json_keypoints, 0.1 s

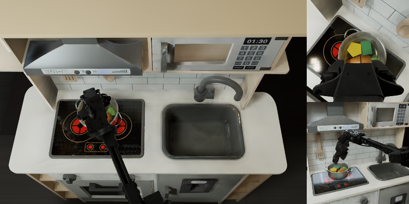R 383 158 111, 36 19 -91, 54 -84 3, 49. Camera 0 2 869, 46 -1 -89, -6 -100 -2
{"arm": {"points": [340.6, 134.7, 221.2, 364.9, 187.0, 110.4, 401.9, 128.8, 112.5]}}

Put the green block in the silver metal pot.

{"arm": {"points": [308.4, 142.7, 236.2, 331.2, 193.8, 124.4, 368.8, 134.9, 127.0]}}
